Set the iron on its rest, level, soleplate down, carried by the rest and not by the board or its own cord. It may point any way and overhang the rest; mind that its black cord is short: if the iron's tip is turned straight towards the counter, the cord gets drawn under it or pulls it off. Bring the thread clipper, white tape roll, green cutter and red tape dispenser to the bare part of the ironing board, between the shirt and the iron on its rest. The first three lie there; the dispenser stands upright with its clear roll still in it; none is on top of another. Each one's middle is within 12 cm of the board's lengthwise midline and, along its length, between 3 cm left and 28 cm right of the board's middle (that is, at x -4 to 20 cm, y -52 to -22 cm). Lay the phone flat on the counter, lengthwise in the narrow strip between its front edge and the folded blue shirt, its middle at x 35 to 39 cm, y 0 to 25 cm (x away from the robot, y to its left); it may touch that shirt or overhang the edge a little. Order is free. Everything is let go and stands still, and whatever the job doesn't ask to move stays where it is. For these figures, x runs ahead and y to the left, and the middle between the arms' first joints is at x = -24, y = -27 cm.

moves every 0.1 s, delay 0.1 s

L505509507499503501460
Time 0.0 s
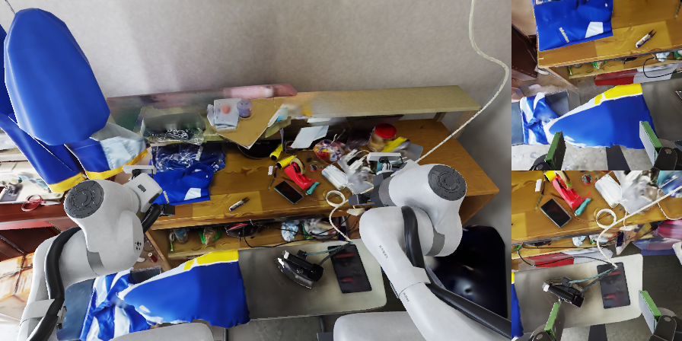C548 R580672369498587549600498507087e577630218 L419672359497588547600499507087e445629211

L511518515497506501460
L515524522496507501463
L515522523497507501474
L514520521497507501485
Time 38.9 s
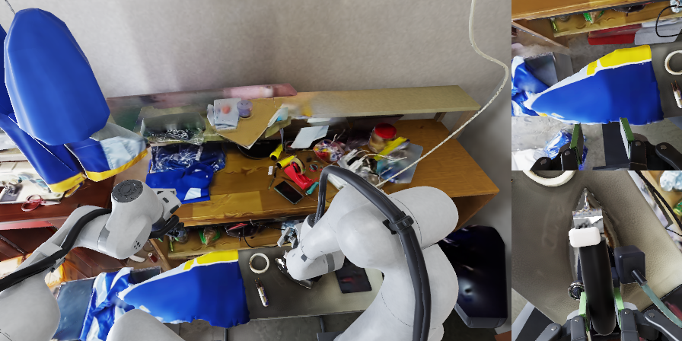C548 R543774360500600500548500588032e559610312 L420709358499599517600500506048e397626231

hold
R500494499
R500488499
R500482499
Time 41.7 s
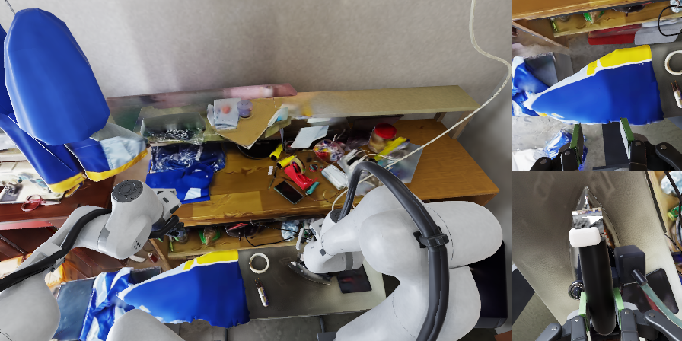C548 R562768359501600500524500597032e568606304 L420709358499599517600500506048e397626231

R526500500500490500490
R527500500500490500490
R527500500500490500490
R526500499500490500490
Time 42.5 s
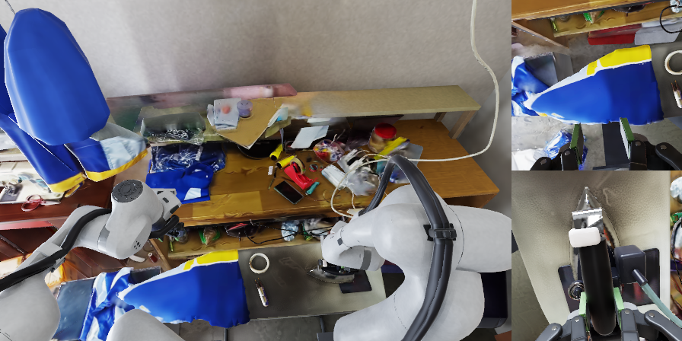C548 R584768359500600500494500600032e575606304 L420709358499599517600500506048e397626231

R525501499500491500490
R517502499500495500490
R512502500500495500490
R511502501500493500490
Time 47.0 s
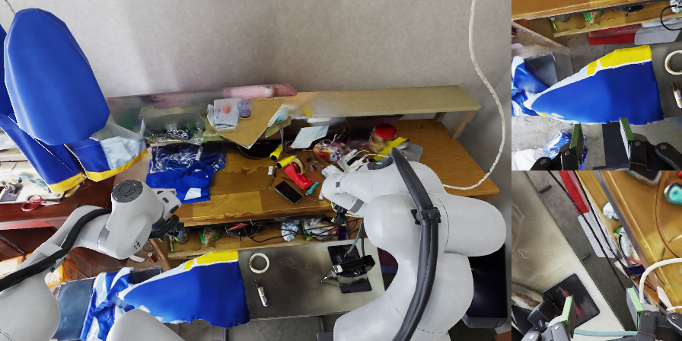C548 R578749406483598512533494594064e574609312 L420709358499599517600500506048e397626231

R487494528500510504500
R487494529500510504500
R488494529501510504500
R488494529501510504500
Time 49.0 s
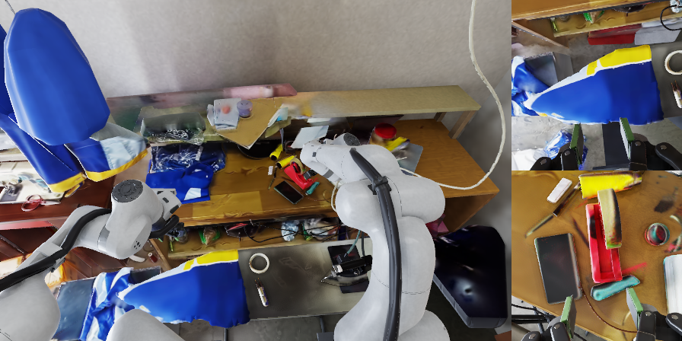C548 R558741455476591533581500559064e567623334 L420709358499599517600500506048e397626231

R497503506500502500500
R498502506500502501500
R499503506500503500500
R498504503
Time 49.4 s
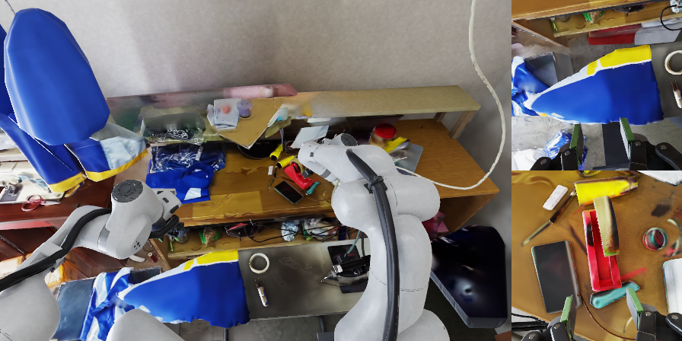C548 R557742458476591535583500556064e567625336 L420709358499599517600500506048e397626231

R499503501
R501502499
R502501499
hold
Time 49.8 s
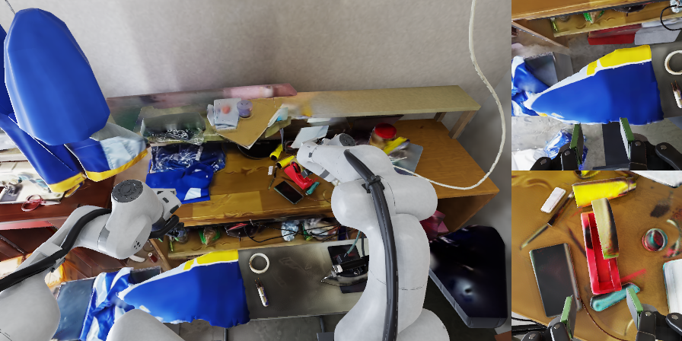C548 R557743459477591535583500555064e566626336 L420709358499599517600500506048e397626231

hold
hold
hold
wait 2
R499511506500499500512
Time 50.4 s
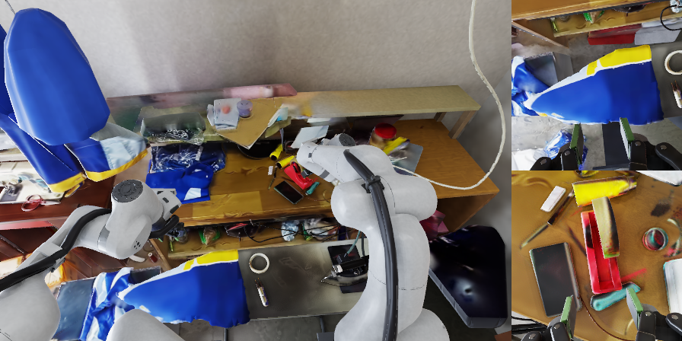C548 R557743459477591535583500555064e566626337 L420709358499599517600500506048e397626231

R498521511500499500512
R495527518500499501510
R493525520
R492516520501499501500
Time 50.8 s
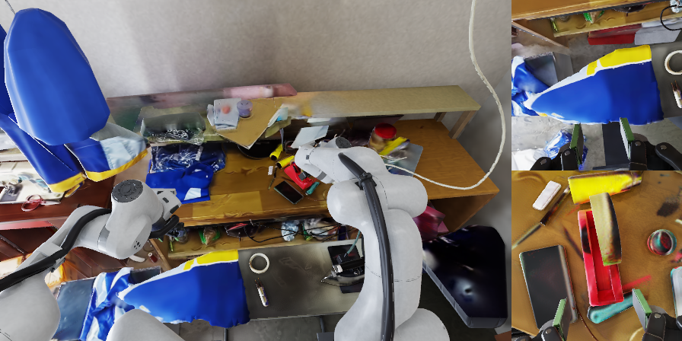C548 R556751463477591534583500556076e565632342 L420709358499599517600500506048e397626231

R491512518
R491508517
R490507517
R494503511
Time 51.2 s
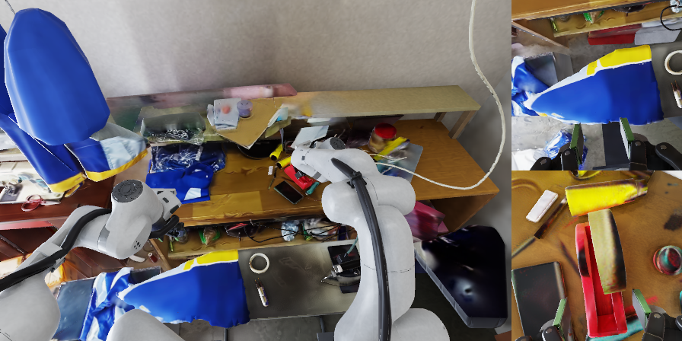C548 R552756470476591534582500557075e564639347 L420709358499599517600500506048e397626231

R495501509
R495500509
R494501511
R497502507
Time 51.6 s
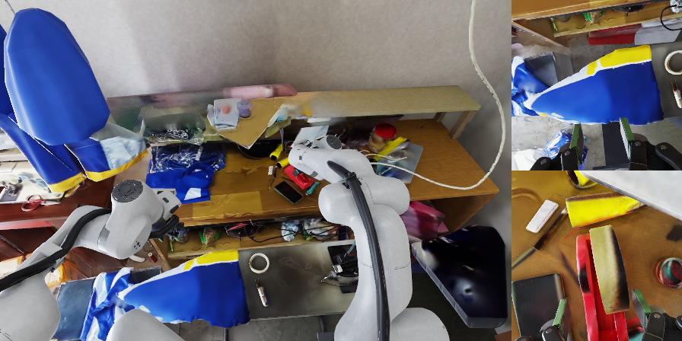C548 R549757474476591534582500557075e563643349 L420709358499599517600500506048e397626231

R498501505
R497499505
R495500507
R495501507
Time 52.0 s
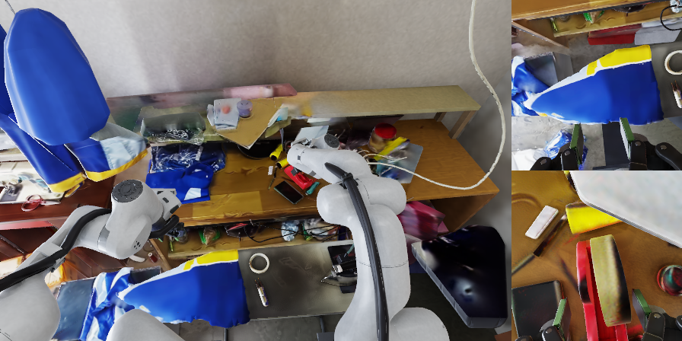C548 R548757476476591534582500557075e563645350 L420709358499599517600500506048e397626231

R496501507
R498500505
R500500503
hold
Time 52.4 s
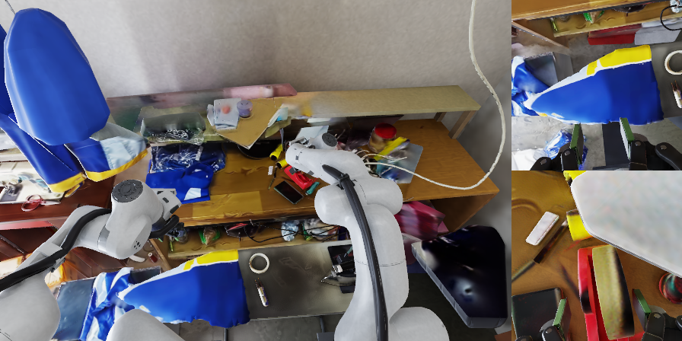C548 R547758478476591534582500557075e562647351 L420709358499599517600500506048e397626231

hold
hold
R500499501500499500460
R500499500500499500460
R500500500500500500460
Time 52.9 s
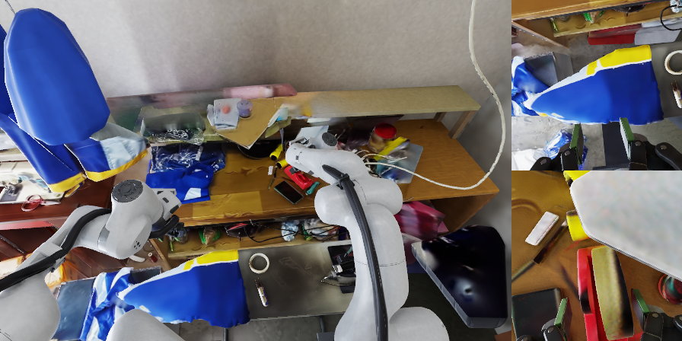C548 R547758478476591534582500557068e562647351 L420709358499599517600500506048e397626231

R500500500500500500460
R500500500500500500460
R499500500500500500460
R499500500500500500460
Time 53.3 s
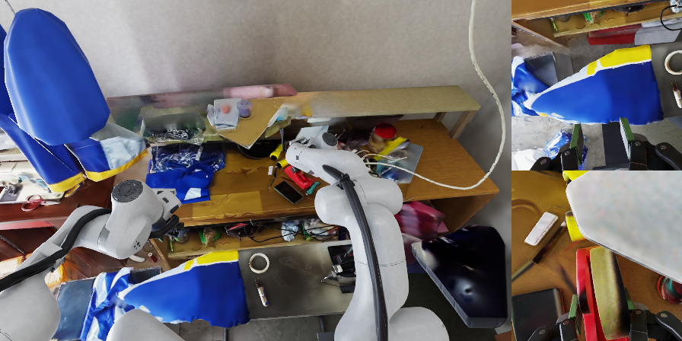C548 R547758478477591534582500557050e562647351 L420709358499599517600500506048e397626231

R499500500500500500460
R499495497
R499489495
R500484492
R502480494
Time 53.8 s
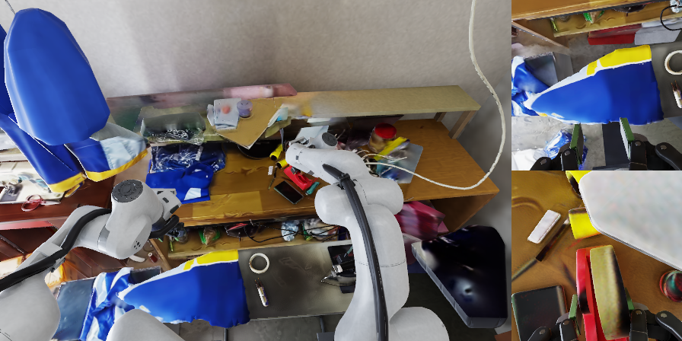C548 R546756476476591534582500557050e562646351 L420709358499599517600500507048e397626231

R503487497
R502494500
R501497502
R501495503
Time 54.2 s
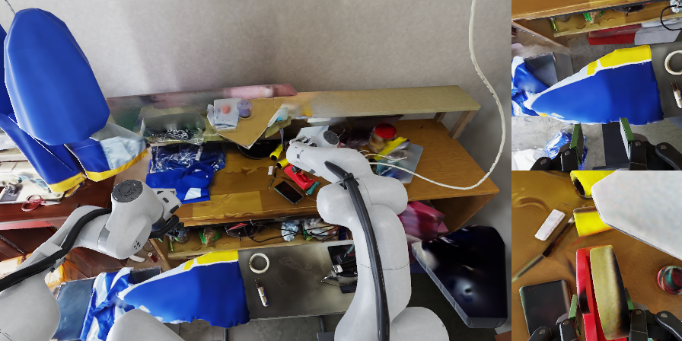C548 R547753475476591533582500557050e562642349 L420709358499599517600500507048e397626231

R501495503
R501495502
R501497501
R501498501
